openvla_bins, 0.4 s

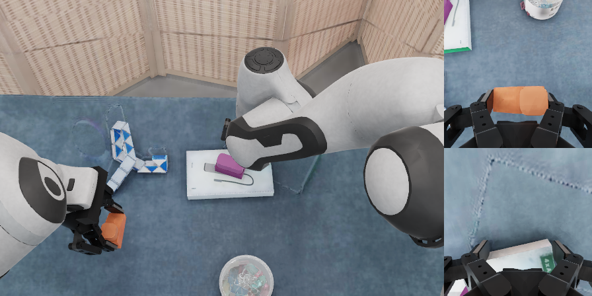R 71 4 1134, 0 48 88, 98 18 -9, 84. L -207 152 928, 43 46 77, -8 87 -48, 61. Camera 1011, 0 -48 -88

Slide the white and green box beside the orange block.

121 155 113 128 130 131 252 94 130 122 128 122 117 62
